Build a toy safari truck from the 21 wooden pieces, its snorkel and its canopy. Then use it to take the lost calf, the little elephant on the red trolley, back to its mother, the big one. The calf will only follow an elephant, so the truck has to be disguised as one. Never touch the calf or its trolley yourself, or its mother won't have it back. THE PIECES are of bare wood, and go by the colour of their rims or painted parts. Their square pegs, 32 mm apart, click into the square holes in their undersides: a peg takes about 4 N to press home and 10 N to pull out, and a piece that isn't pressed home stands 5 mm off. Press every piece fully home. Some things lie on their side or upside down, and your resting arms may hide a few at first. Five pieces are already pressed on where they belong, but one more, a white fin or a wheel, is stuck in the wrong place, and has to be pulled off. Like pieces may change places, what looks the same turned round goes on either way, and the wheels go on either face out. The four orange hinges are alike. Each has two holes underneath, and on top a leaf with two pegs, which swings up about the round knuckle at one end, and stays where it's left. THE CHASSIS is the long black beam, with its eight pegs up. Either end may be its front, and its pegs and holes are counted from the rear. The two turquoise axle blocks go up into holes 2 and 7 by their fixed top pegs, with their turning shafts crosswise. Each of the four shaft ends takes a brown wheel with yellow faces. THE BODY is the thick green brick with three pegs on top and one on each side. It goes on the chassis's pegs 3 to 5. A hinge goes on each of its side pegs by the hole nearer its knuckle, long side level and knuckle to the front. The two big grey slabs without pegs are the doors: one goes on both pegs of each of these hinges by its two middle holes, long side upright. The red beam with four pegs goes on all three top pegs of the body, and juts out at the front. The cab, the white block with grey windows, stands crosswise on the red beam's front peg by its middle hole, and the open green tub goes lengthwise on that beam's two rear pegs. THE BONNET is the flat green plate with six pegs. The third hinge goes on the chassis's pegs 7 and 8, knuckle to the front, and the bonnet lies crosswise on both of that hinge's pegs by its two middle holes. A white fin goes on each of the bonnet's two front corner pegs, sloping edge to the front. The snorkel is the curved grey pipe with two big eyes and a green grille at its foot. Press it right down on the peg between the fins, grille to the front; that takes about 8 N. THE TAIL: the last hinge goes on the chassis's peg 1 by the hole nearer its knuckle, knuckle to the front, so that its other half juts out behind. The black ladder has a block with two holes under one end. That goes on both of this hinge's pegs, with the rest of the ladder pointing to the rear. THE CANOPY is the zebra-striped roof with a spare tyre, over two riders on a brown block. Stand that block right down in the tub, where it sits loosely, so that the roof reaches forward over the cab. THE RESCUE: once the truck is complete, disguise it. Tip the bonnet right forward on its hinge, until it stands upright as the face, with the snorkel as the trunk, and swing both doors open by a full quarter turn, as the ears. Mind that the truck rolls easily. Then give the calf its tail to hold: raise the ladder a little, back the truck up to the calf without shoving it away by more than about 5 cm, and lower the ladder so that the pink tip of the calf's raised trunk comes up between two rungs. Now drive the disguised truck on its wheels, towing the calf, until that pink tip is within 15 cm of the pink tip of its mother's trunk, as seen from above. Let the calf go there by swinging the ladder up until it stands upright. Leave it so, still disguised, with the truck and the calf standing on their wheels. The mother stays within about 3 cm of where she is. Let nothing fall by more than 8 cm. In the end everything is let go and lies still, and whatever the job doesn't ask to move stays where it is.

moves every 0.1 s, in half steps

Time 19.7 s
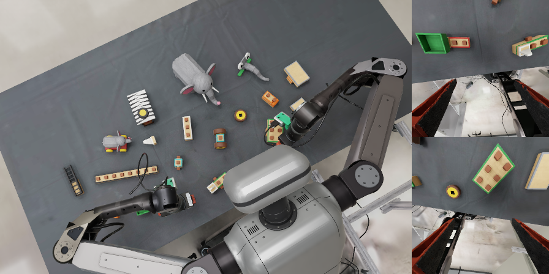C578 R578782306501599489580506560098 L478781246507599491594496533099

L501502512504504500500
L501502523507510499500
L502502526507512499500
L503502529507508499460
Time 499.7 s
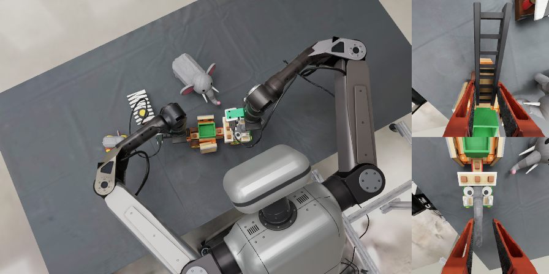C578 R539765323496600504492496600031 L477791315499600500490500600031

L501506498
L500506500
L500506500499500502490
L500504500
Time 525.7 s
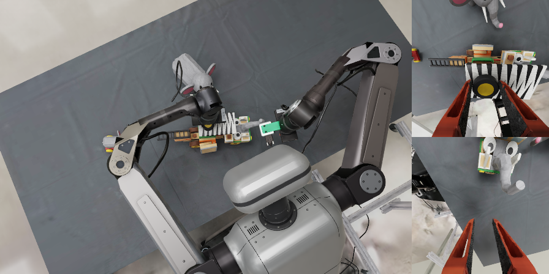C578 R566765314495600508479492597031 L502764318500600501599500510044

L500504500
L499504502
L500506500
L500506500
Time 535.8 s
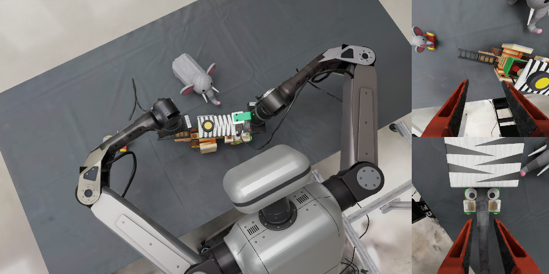C578 R541776321481598499492500600036 L475765310502600502595498530056

R496520498
R499514497498500499480
R499506497498500499480
R500502500500500500488
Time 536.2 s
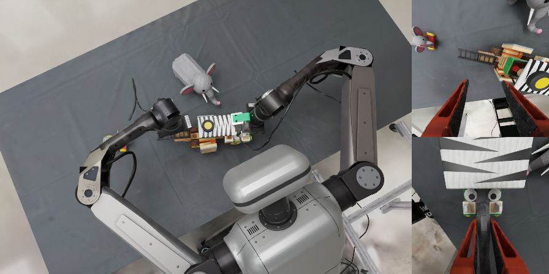C578 R541778321482598498492500600021 L475765310502600502595498530056

hold
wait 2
R504500500500500509506
R512502499499500515500
R521504502497500526500
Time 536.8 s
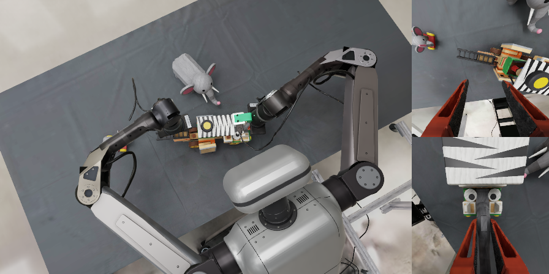C578 R541778321474597498492500600021 L475765310502600502595498530056

R529506504497500530500
R538508505496502532500
R538510505495504531500
R532508504496504520500
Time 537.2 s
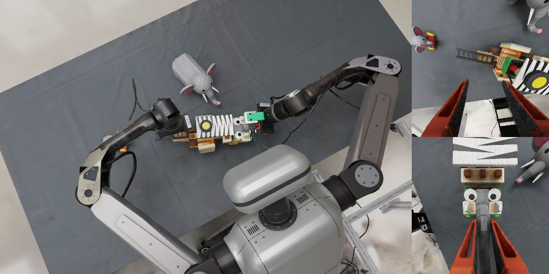C578 R544779321456590496491499600021 L475765310502600502595498530056

R529508504497504519500
R526510503498502521500
R528512503498504521500
R528512503497504519500
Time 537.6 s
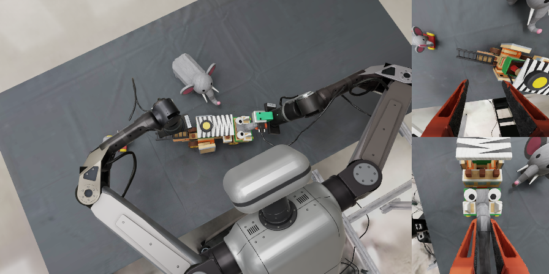C578 R548780321441581495491500600021 L475765310502600502595498530056

R526512503498502517500
R524512502496502516500
R521510502497504514500
R516508500498504508500
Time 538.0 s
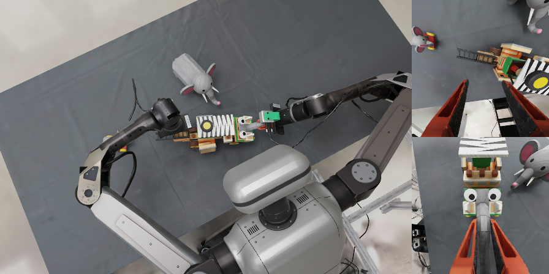C578 R550781322432573495492500600021 L475765310502600502595498530056

R514508499498502508500
R513508500497500510500
R514508499497500510500
R513508500498502508500
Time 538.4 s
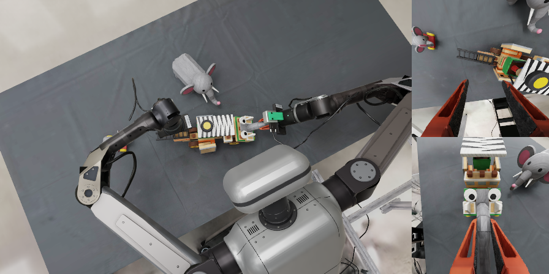C578 R552782322427568494492499600021 L475765310502600502595498530056

R512508499498502508500
R512506499496502507500
R512506499497500505500
R510506498499500506500
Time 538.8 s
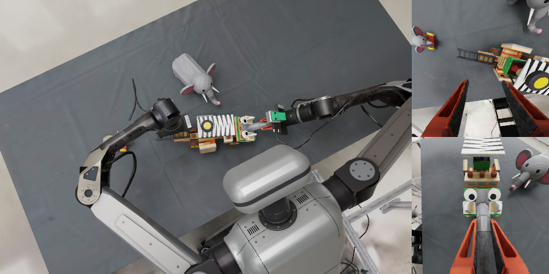C578 R553783322424564494492499600021 L475765310502600502595498530056

R507506499
R508506498497502505500
R507506499497500505500
R510506498497500505500
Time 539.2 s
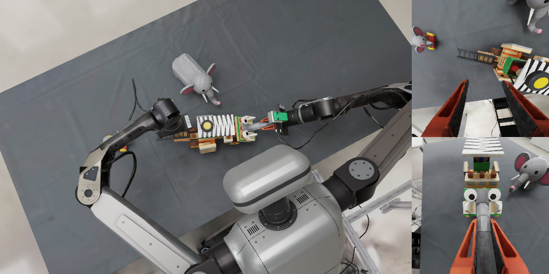C578 R554784322421561494491499600021 L475765310502600502595498530056

R507506499497502505500
R507506499497502505500
R508506498500500504500
R507506499500500504500
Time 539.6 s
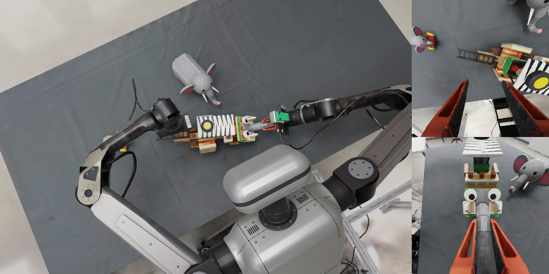C578 R554784322418557494492500600021 L475765310502600502595498530056

R507506499497502505500
R507506499
R505504498
R504502497
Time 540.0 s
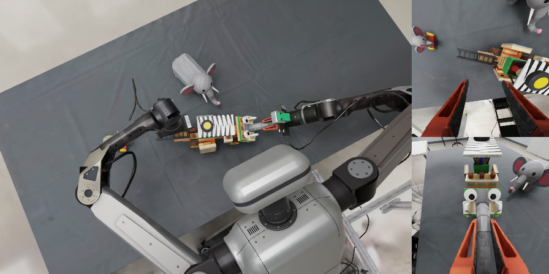C578 R555785322417555494492499600021 L475765310502600502595498530056

hold
hold
hold
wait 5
R502500501500500500514
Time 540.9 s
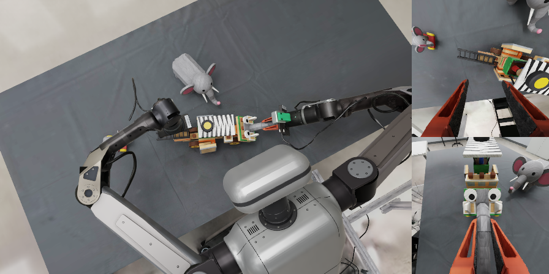C578 R555785322417556494492500600023 L475765310502600502595498530057

R502500501500500500509
hold
R495494502
R495494502
R496494500
R495494502502498488500
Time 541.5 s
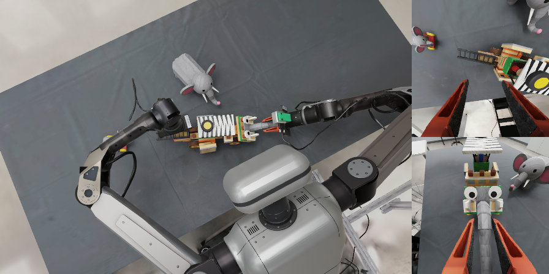C578 R557787322419559494494502600030 L475765310502600502595498530057

R495496502503498472500
R486482501507496470500
R479478500508494468500
R477478501508494468500
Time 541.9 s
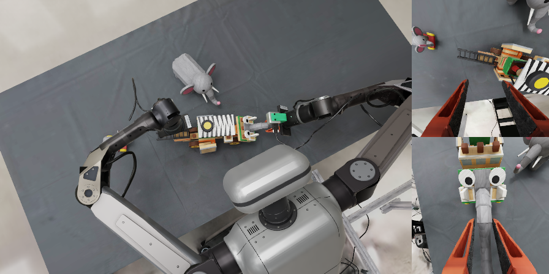C578 R559789322438579495495502600030 L475765310502600502595498530057

R474478502508494468500
R473478499507492470500
R473480499505492469500
R473482499506492467500
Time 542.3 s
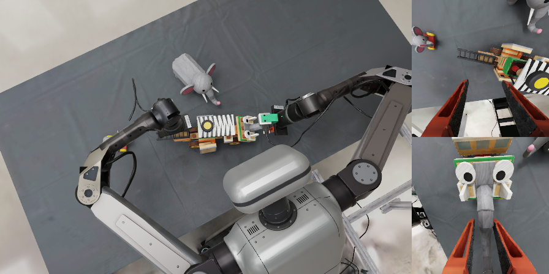C578 R559788321462592496494502600030 L475765310502600502595498530057

R474484502506492467500
R474484502506492467500
R475486500507494465500
R475486500506494472500
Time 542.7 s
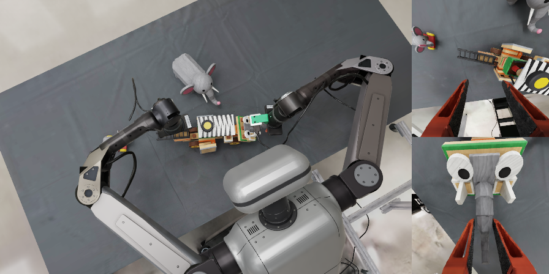C578 R558787322488599498493501600030 L475765310502600502595498530057

R474488497504494475500
R479490500502496488486
R482492499503496499486
R488494501501498503492
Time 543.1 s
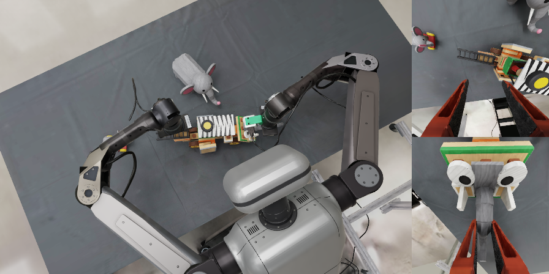C578 R557786322497600499492501600021 L475765310502600502595498530057

R490494502501498503495
R492494502501498503495
R493494501
R496500503501500512506
R501506503500500521500
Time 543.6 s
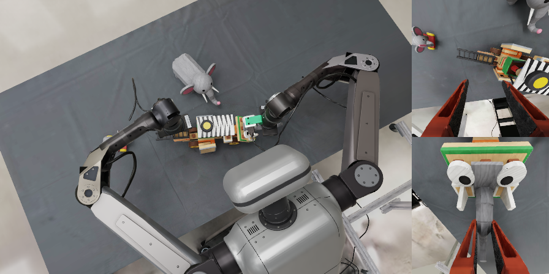C578 R556787322493600499492501600021 L475765310502600502595498530057

R507512504499500531500
R516518504497500535500
R514512503497502523500
R519514503498502521500
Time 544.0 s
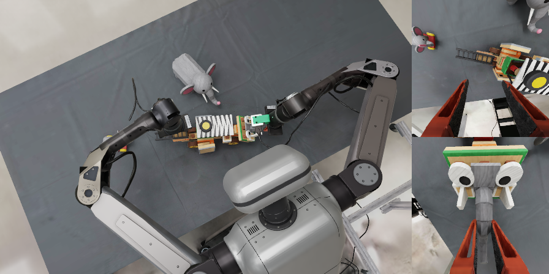C578 R558789322474597497491501600021 L475765310502600502595498530057

R516520504498500529500
R512518502497502526500
R517518502497504523500
R512518502497502526500
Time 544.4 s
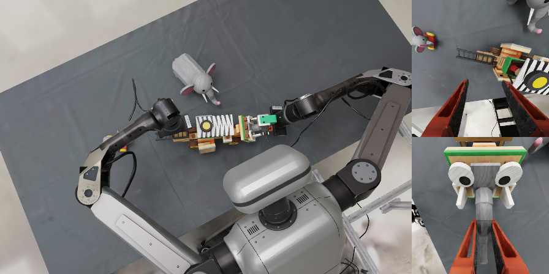C578 R559793322458590496491500600021 L475765310502600502595498530057

R512520502497502526500
R511518501497502523500
R509518500498502521500
R507516499499502520500
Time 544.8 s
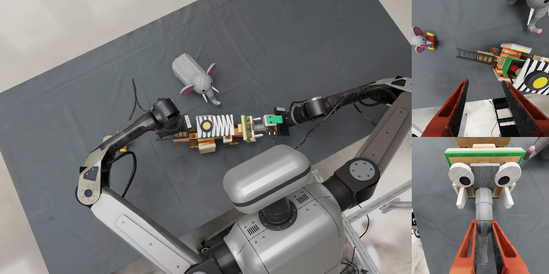C578 R560796322445583495491500600021 L475765310502600502595498530057

R507516499499502518500
R505510498499500511500
R505508498497500510500
R500508500498500512500
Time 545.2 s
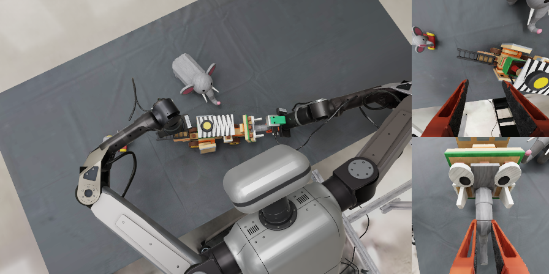C578 R561798322436577495492500600021 L475765310502600502595498530057

R502510501500500513500
R501510498500500513500
R501510498499500511500
R501508498499500511500
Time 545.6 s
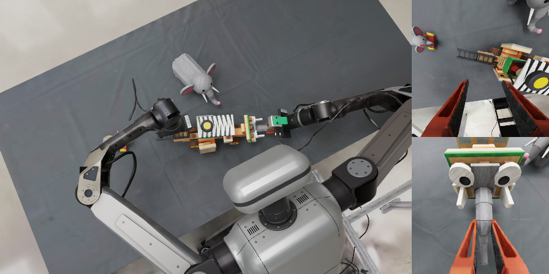C578 R561800322430571494492500600021 L475765310502600502595498530057

R500504500499498506500
R500504500499498506500
R498504499501500507500
R498506499501500507500
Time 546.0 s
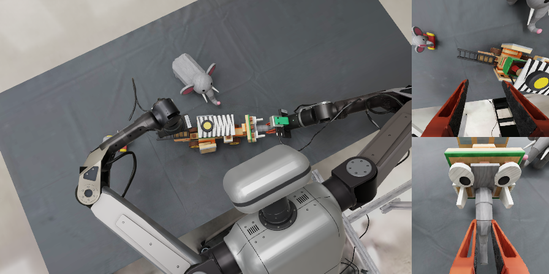C578 R561801322427569494492500600021 L475765310502600502595498530057

R498504499499500506500
R498504499499500506500
R498504499501498507500
R498506499500498509500
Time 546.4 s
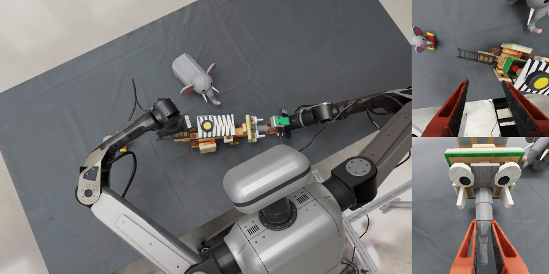C578 R561801322425565494492500600021 L475765310502600502595498530057

R498504499499500506500
R498504499499500506500
R496502498501500507500
R498504499501500507500
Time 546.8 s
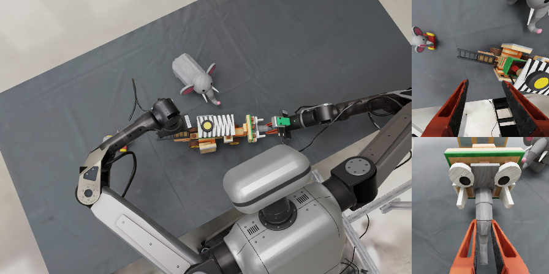C578 R561802322422563494492500600021 L475765310502600502595498530057

R498504499501498507500
R498504499499498506500
hold
hold
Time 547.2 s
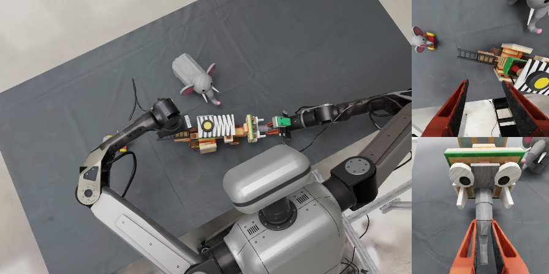C578 R561803322421560493492500600021 L475765310502600502595498530057

hold
hold
R489498499
R482498499501500498500
R482498499
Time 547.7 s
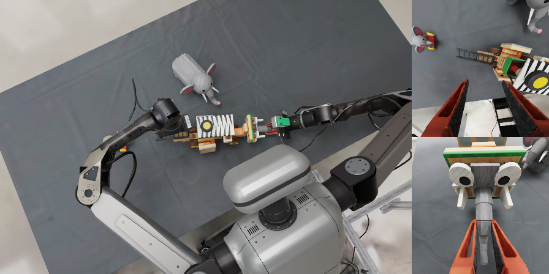C578 R560803322421561493492501600021 L475765310502600502595498530057

R481496501501498498500
R481496501
R481496501501498498500
R481496501
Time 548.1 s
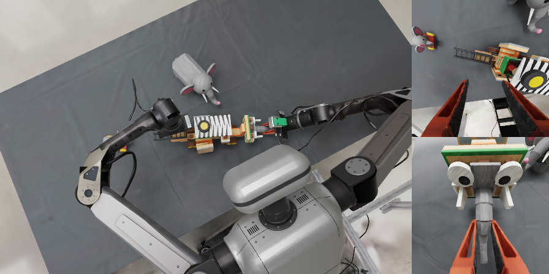C578 R558804322422562493492501600021 L475765310502600502595498530057

R484494500501498498500
R487494500
R486494501501498498500
R486496501
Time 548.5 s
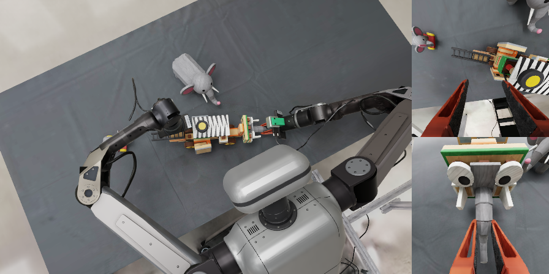C578 R556804322423563492491501600021 L475765310502600502595498530057

R487494500
R487494500501500498500
R488494501
R488496501
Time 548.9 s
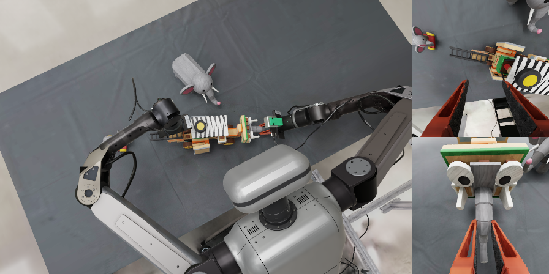C578 R555803322424564492491502600021 L475765310502600502595498530057

R488496501
R488496501
R490494502
R490494502501498498500
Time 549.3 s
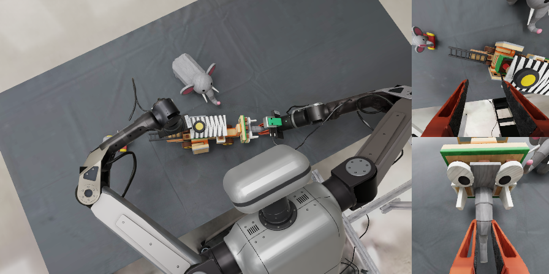C578 R554803322424564492491502600021 L475765310502600502595498530057

R490494502
R488494501
R488494501
R488496501
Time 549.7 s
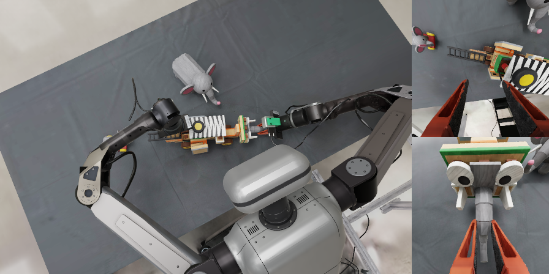C578 R553803322425565492491502600021 L475765310502600502595498530057

R488494501
R490494502
R490494502
R493494501
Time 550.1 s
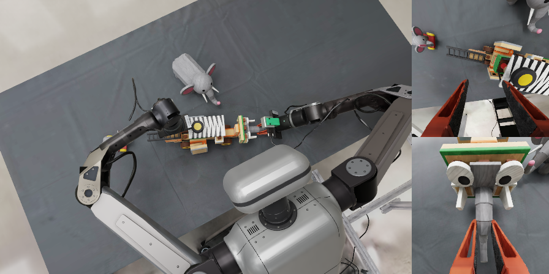C578 R552803322425565492491502600021 L475765310502600502595498530057

R493494501
R493494501
R493494501
R493496501
R495496502
R497496501
R497496501
R497496501
R497496501
R497496501
R497496501
R497496501
R497496501
R497496501
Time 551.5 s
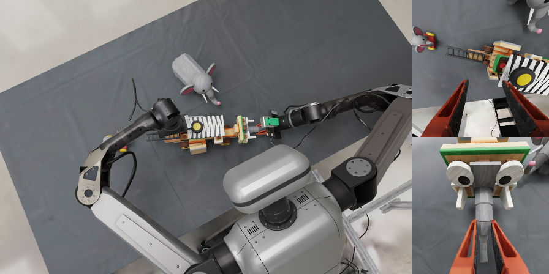C578 R552803322425565492491502600021 L475765310502600502595498530057

hold
hold
hold
R499498502500500500515
R499498502500500500515
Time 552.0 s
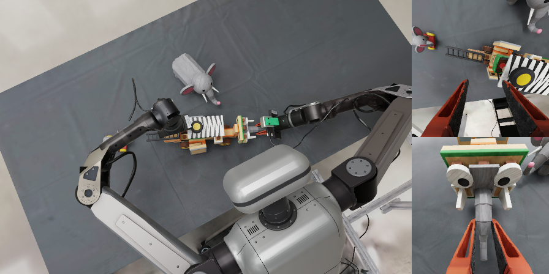C578 R551803322425565492490501600029 L475765310502600502595498530057

R500500500500500500510
hold
R502504496
R504504497
R512496499
R521488500
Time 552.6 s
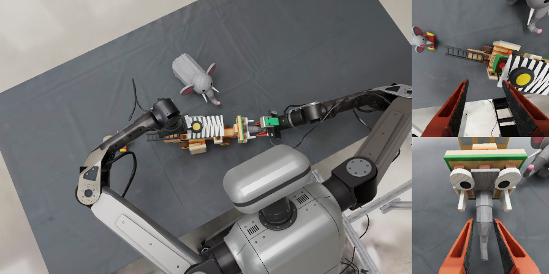C578 R551802322424565491490501599035 L475765310502600502595498530057

R528484503
R524490506
R523490508498504495500
R525486504494506494500
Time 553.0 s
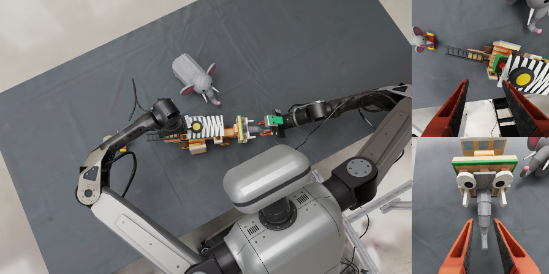C578 R555798322424565491491503599035 L475765310502600502595498530057

R528482506494508494500
R528486508497508494500
R521484507488516489532
R517480507479526484532
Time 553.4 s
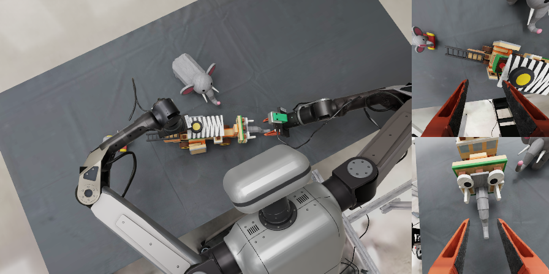C578 R559795322427568492500511599055 L475765310502600502595498530057

R506474506479528484519
R498472504479526484500
R490472502478524486500
R483472502480524487500
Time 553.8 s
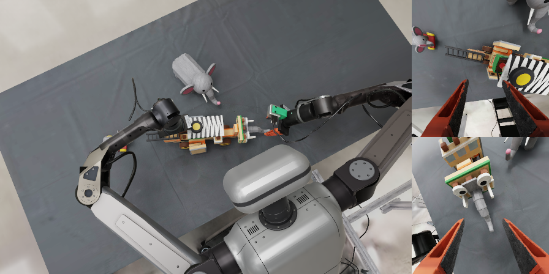C578 R559791323434574494519525595066 L475765310502600502595498530057

R484478500489516492500
R482480499489512492500
R483482498483518489500
R479482500487516491500
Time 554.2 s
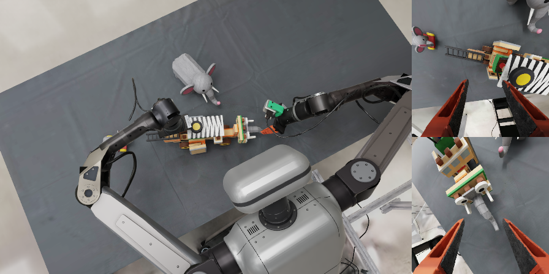C578 R556786323439579494536534587066 L475765310502600502595498530057

R476482498490514490500
R475482496486516488500
R473480495486514488500
R472482497489514487500
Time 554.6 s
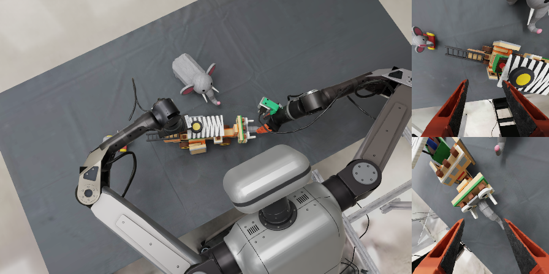C578 R552783322445583493549539578066 L475765310502600502595498530057

R471484498490516485500
R470484497490516485500
R469486499492516485500
R469486499493518483500
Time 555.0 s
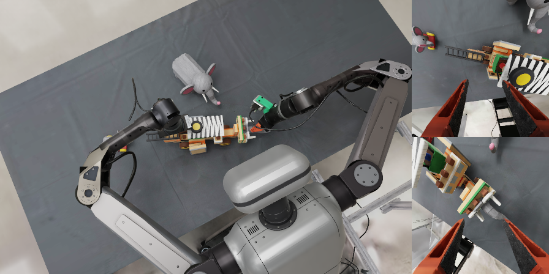C578 R547780321453588493563539567066 L475765310502600502595498530057

R470488497493516483500
R469488499493518483500
R469492499494520481500
R472494497497516485500
